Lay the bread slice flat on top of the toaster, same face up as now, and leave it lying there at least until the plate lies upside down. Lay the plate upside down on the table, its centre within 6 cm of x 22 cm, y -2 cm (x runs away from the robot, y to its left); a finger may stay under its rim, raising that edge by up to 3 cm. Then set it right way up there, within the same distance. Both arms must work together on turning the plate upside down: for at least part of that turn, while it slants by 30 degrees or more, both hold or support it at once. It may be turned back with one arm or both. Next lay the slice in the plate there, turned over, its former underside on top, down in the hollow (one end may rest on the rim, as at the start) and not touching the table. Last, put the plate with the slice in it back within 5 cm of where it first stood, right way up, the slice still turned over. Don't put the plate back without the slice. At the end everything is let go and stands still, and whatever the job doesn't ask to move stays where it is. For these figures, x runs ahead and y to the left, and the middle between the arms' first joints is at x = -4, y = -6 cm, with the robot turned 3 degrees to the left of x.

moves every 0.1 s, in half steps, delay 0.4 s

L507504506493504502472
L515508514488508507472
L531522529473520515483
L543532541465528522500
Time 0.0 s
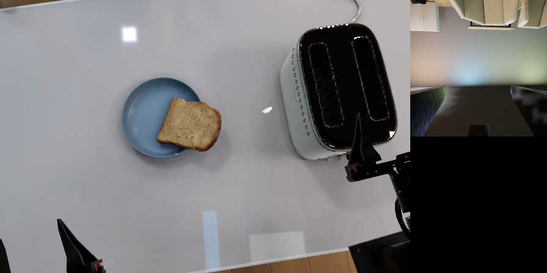C580 R568618283477505597403502477084 L439618239468508594405497468084

L560552554458540532500
L572564561456548538500
L579574561466552542500
L582576558475554545500
L580578549486554544500
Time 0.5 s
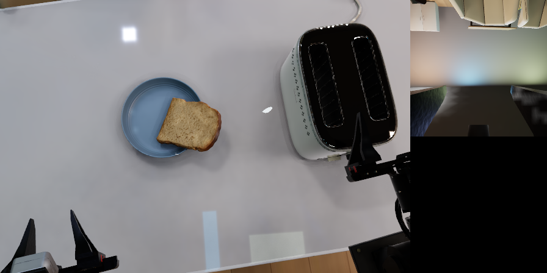C580 R568618283477505597403502477084 L445626244479527594403484483056

L579576544494552544500
L578578540501552542500
L578578540504550538500
L578582542508548538500
L579588544513548537500
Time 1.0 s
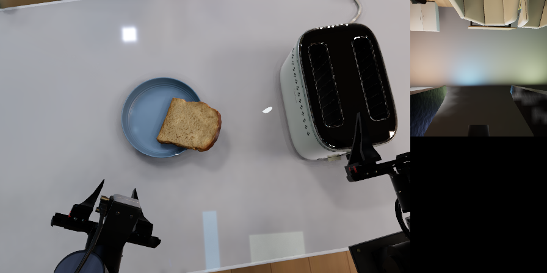C580 R568618283477505597403502477084 L463650255504553585415457531056

L571586538514542533500
L563578534515538527500
L544556522513528520500
L529538514511518513500
L515518504506510508500
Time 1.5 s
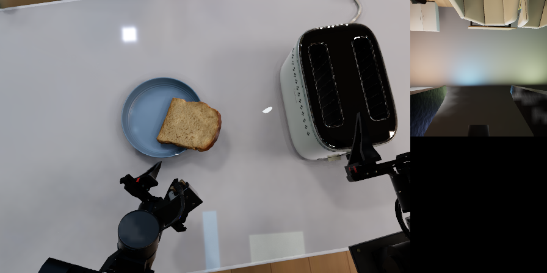C580 R568618283477505597403502477084 L482673264520557579450437559056

L504508499503504503500
L499504498
L499504496
L497504495
L497506495
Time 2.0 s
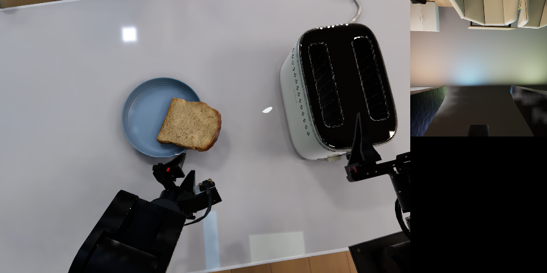C580 R568618283477505597403502477084 L490683268527554580468427560056

L499504498
L499506498
L499506496
L497506495
L497506495
L497506495
L497506495
L497506495
L497506495
L497506495
L499504498
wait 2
L495506503498504499511
L494510507498508499511
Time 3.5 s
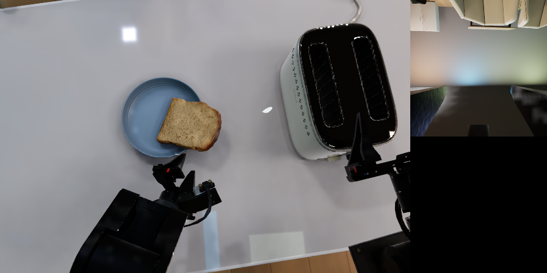C580 R568618283477505597403502477084 L490683268527553580468427560056

L497522510501512502507
L505530512505514505500
L511534522506512508500
L516536531508512508500
L520536534506508508500
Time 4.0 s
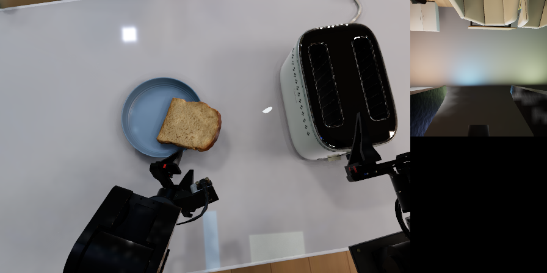C580 R568618283477505597403502477084 L489684270528553580469426560066

L525534532502504507500
L521530529
L514530525
L506524516
L504518509
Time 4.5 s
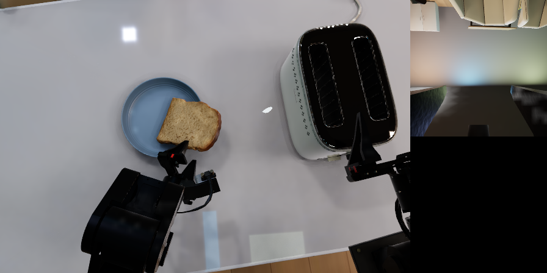C580 R568618283477505597403502477084 L492691277531550581477421557066

L501512502
L501508498
L499508496
L499506496
L499506496
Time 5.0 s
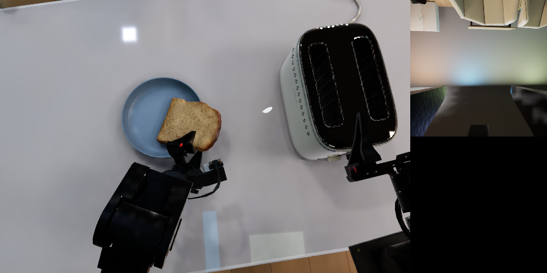C580 R568618283477505597403502477084 L495695283531550581479421557066

L499506496
L499506498
L501506496
L501504496
L499504498
L501504498
L501504498
L501504498
L501504498
L499504498
L499504498
L499504498
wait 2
L501504498500500500460
L502504499500500500460
L502502501500500500460
L502498501501500498465
L501502496498500499471
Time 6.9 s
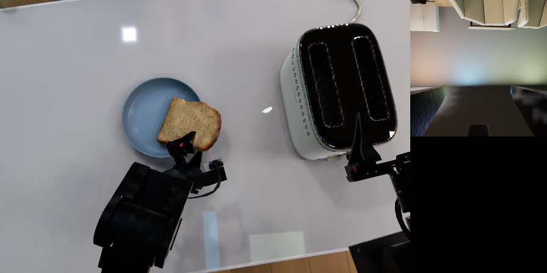C580 R568618283477505597403502477084 L495696282530551580479421558060

L503504497498500499472
L503498497498500499473
L501492496498500499473
L503472503502506499490
L508456510507510498490
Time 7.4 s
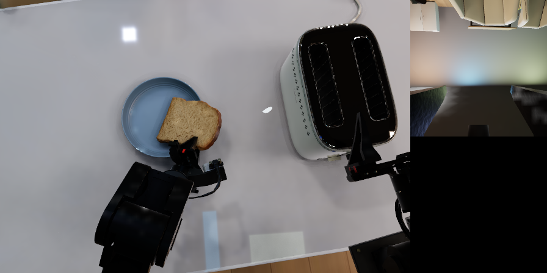C580 R568618283477505597403502477084 L495696283530550581479421557027

L520428526518522496490
L531408538528532495475
L548396551539544492478
L564396555546552492479
L585402554548562490479
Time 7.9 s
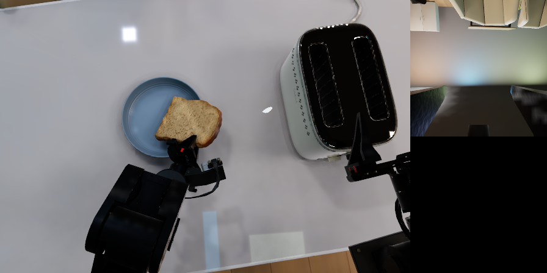C580 R568618283477505597403502477084 L495690284532548581480419556024

L595408553546568490490
L599422546541572493490
L598436537538574496490
L590452529534574499490
L583460523529574500490
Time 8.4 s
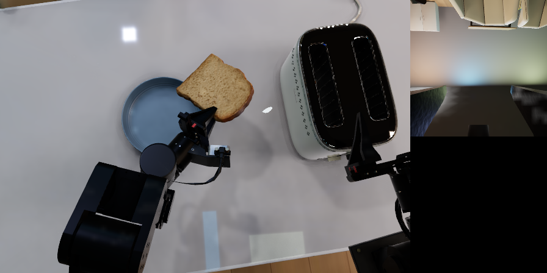C580 R568618283477505597403502477084 L508668297564520574491406533021

L578478517518564503490
L578490511511554505490
L578508505503538505490
L577518500499526502490
L560528502496512501490
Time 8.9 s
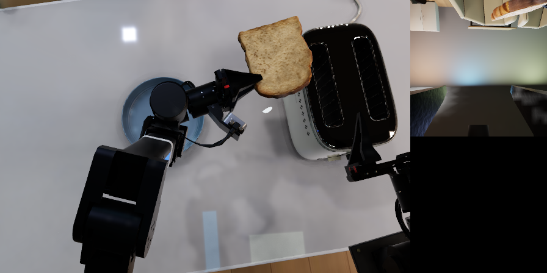C580 R568618283477505597403502477084 L530653308595499530498400505021

L545530502496504501490
L521528506
L509526506
L501520504
L501514502
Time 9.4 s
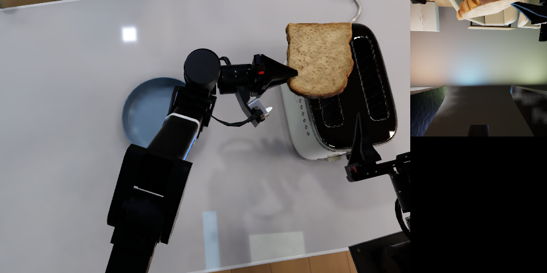C580 R568618283477505597403502477084 L546654309600500506500400500021

L501506504
L501502504
L501502504
L501502502
hold
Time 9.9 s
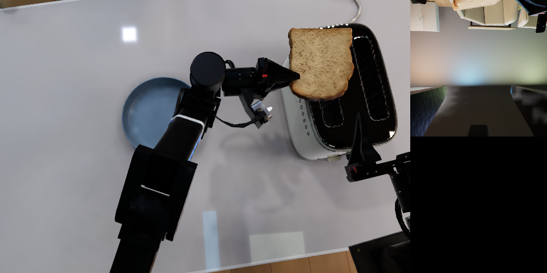C580 R568618283477505597403502477084 L548659309600500506500400501021

L501502502
L501502504
L501502504
hold
hold
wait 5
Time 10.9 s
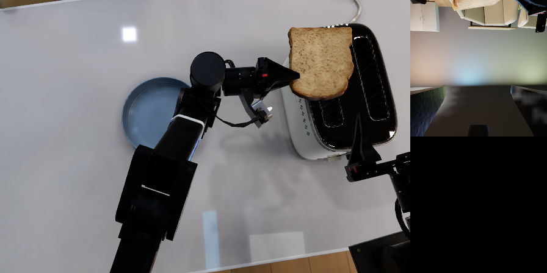C580 R568618283477505597403502477084 L548659310600500506500400501021

L506500500
L510500501
L514500502
L514500502
L508500502
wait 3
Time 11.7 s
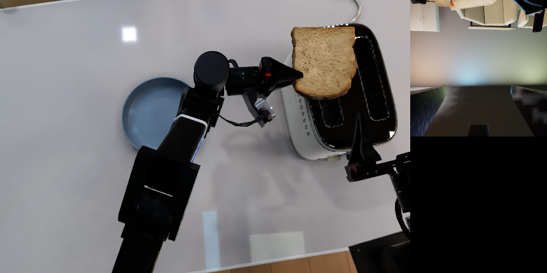C580 R568618283477505597403502477084 L550659310600500506500400501021

L500500500500500500535
L500500500500500500535
L500500500500500500529
L500502500500500500509
hold
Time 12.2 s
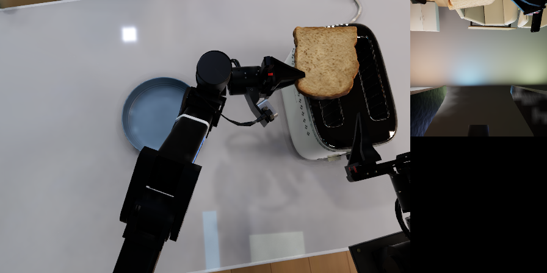C580 R568618283477505597403502477084 L551659310600500506500400501024

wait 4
L492500500
L484500500
L465500501498498501500
L449494505496496501500
L442492515485486502500
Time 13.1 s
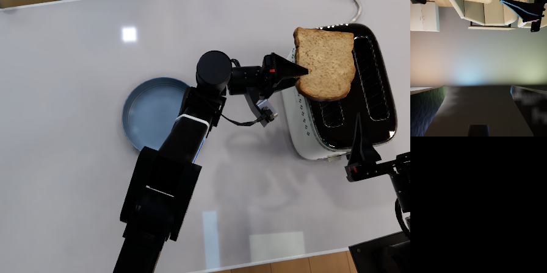C580 R568618283477505597403502477084 L551659310600500507500400501055

L444496522474476505500
L450510532458460511500
L451522536446450514500
L443540528440442521500
L432552515439440527500
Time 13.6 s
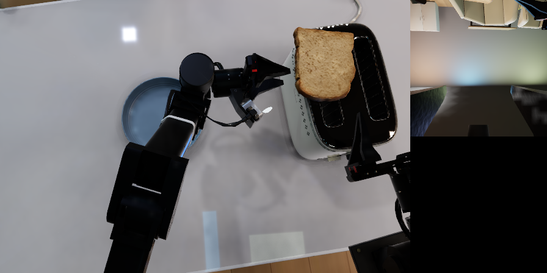C580 R568618283477505597403502477084 L541661312599503513502400509055

L417562492440440531500
L407568475441440534500
L397566451446444537500
L393562436450448538500
L394550423456452538500
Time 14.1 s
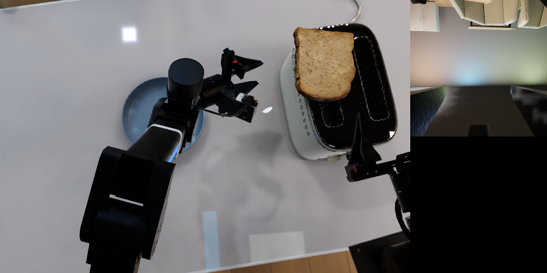C580 R568618283477505597403502477084 L528670316583531545505414551055

L395544413458456538500
L399532406462462539500
L400526402467466539500
L405518401469470537500
L407514402472474536500
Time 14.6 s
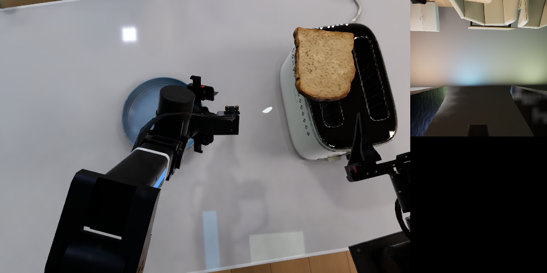C580 R568618283477505597403502477084 L504685301545573552499443582055

L426514422478480529500
L442520441483484524500
L466532474492490514500
L480542497496496505500
L493544511
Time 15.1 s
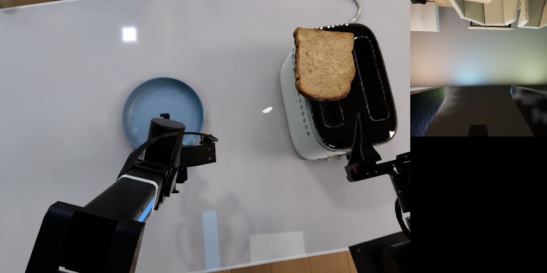C580 R568618283477505597403502477084 L481692278507593536493465593055

L499538518
L504526516
L503516511
L504504507
L503500505
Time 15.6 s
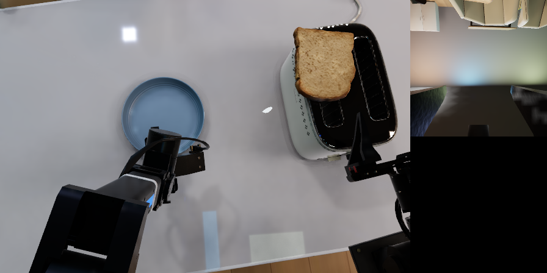C580 R568618283477505597403502477084 L474701273495596529490470595055

L503498503
L504498501
L503496503
L503496503
L504496501
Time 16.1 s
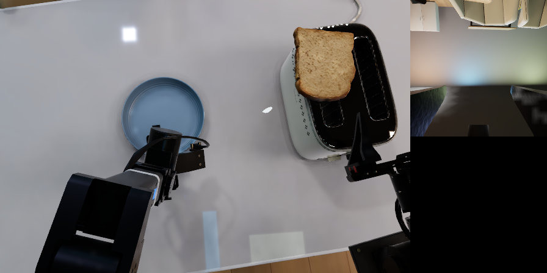C580 R568618283477505597403502477084 L474705274495595530491470595055

L504496501
L504496501
L504496501
L504496501
L503496503
L503496503
L503498503
L503498503
L503498503
L502498501
hold
L502500501500500500460
L501502502500500500460
L501502502500500500460
L501502498500500500477
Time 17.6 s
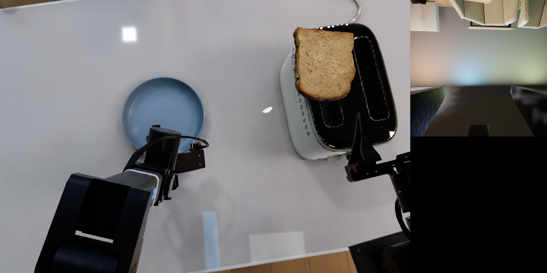C580 R568618283477505597403502477084 L474705275496595530491470595055

L501502498500500500492
L501502498
hold
hold
L501494498
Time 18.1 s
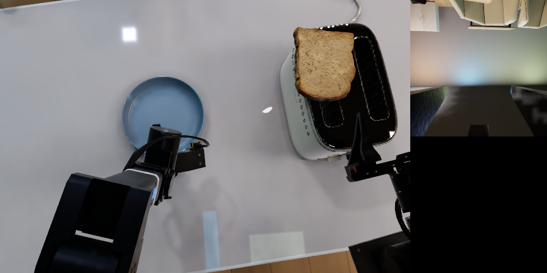C580 R568618283477505597403502477084 L475704275496595531491469595004

L501484498
L500464500498498499496
L501446504
R489500503496496505500 L504434516500486494496
R478502506493492511500 L506430524501476490496
R451502512484486521500 L508436533498460485496
R429498518479482530500 L509444534493450481496
R405506520472480536500 L511450534489444478496
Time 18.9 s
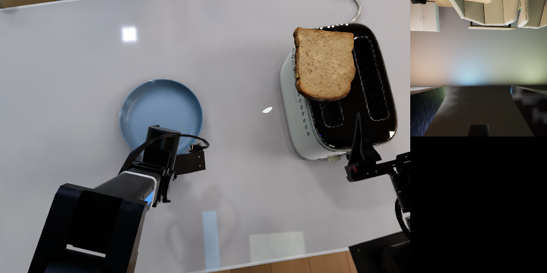C580 R568618283477505597403502476084 L475699273497596526490473596004

R390512522469478539500 L511450534488440476496
R384524514467480539500 L513452535488438476496
R384530508468482535500 L513454535488438476496
R387540496469486531500 L514458533487438478496
R389546490470488527500 L512458532485438477496
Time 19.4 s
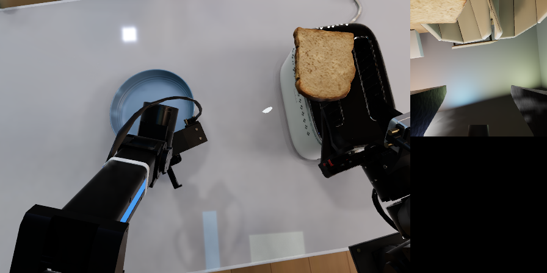C580 R552623286461520590409481464084 L478687278503598519457484589004

R396554478470490525500 L512458532485438477496
R400560471473492522500 L511456534486438475496
R409566461474492520500 L512458532486438475496
R417568456472494517500 L512458532486440475496
R424572450474494514500 L514458533485440477496
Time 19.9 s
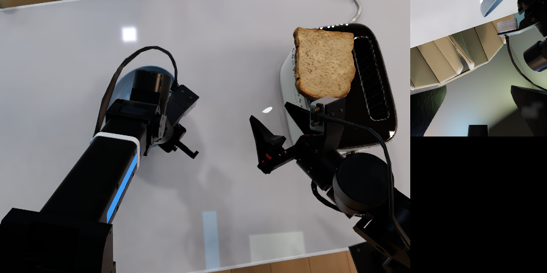C580 R524636285442534574421452461084 L482678285515598511420506559004

R432578444476494512500 L514456533485440477496
R444572454479496509500 L514456533486440475496
R451562466483500508500 L513456535484438475496
R457546490490502506500 L512460532485444477496
R461540506495502503500 L511464528487450480496
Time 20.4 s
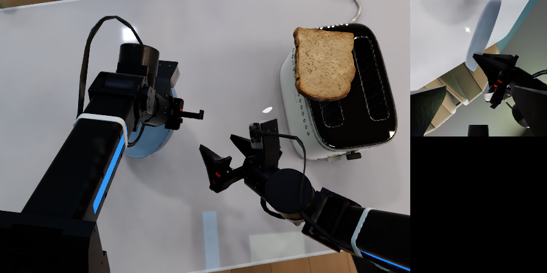C580 R504654273432543559430436467084 L485669292529595510405528515004

R463530523 L509472521492464485496
R465530528 L506478516494474490496
R468528526 L503484513499486496496
R473528522 L501486513502494499496
R484522514 L499488510
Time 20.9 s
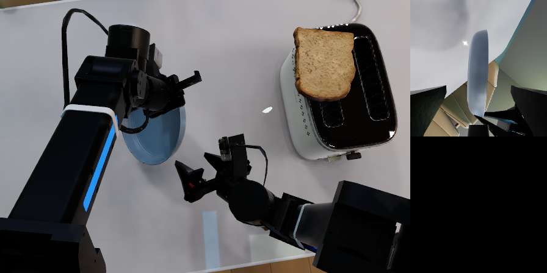C580 R491667269429546553434430473084 L489661297541590514414543472004

R492520508 L499488510
R499514504 L499490510
R504512501 L499490510
R504512499 L499490510
R504510499 L500490508
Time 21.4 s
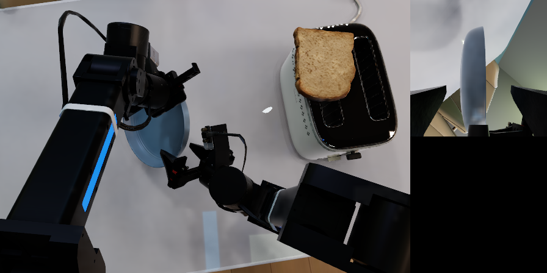C580 R484671274429545554435429473084 L489660298542590515418544464004

R504510499 L500490508
R504510499 L499490510
R504510499 L500490508
R504510499 L500490508
R502508499 L497490510
R502504499 L500490508
L500490508
L500490508
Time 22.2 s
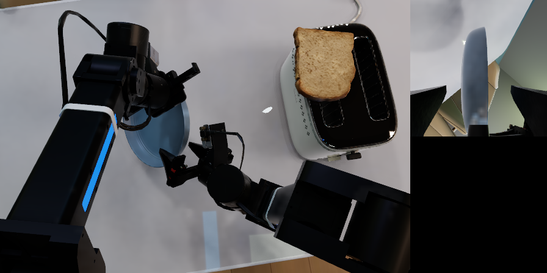C580 R484672275429546554434430473084 L489660298542590515418544464004

L500490508
L500490508
L498490508
L498492508
L498494506
L499496504
L499496502
L499496504
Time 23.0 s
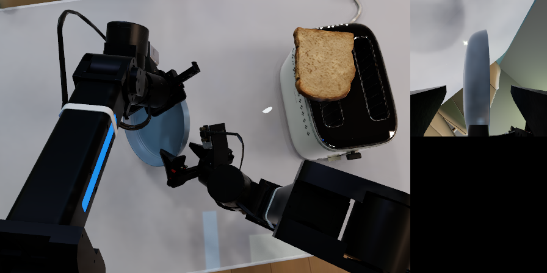C580 R484672275429546554434430473084 L489660299542589515418545464004

L499496504
L498496501
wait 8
R495498495498500499460
R490494491496498499460
R489494493496500499460
R492492498498500501469
R498496499499500502481
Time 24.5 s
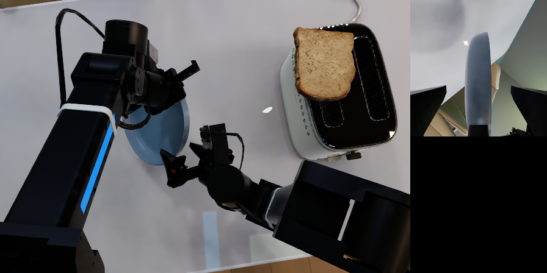C580 R484672275430547554433430473078 L489659299542589516418545465004

R492490498499498504492
R492490500501498504492
R492490500501498504492
R504490495502498499490 L509496496504500495496
R513488491505498495490 L515490492505500489496
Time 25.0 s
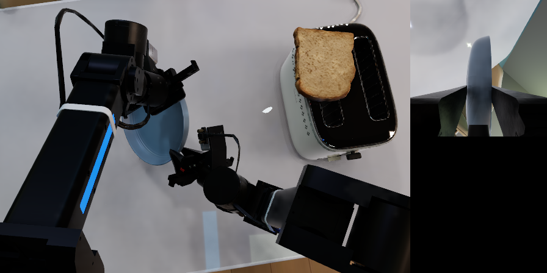C580 R484673274431549553431432474030 L489659299542589516418545464004

R538484483512496480490 L533478478511498474496
R556482476519494470490 L546468467518496464496
R572484472524494459490 L555464459523496454496
R580488472527494455490 L560464456526496449496
R584496473527494454490 L563472453527498447496
